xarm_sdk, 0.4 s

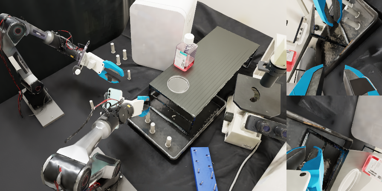R 314 -163 108, 74 22 -63, 55 34 76, 14. L 314 18 135, 33 -88 -35, -53 13 -84, 30. Camera -108 -562 904, 44 44 -79, 71 -71 0
right.set_servo_cartesian([313.8, -163.4, 107.8, 129.7, 7.5, 112.8])
right.set_gripper_position(85)
left.set_servo_cartesian([314.1, 18.3, 134.9, -112.5, -24.6, -149.4])
left.set_gripper_position(179)

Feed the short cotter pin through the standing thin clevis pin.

right.set_servo_cartesian([298.5, -234.5, 105.4, 137.9, 18.6, 112.7])
right.set_gripper_position(89)
left.set_servo_cartesian([314.1, 18.3, 134.9, -112.5, -24.6, -149.3])
left.set_gripper_position(184)
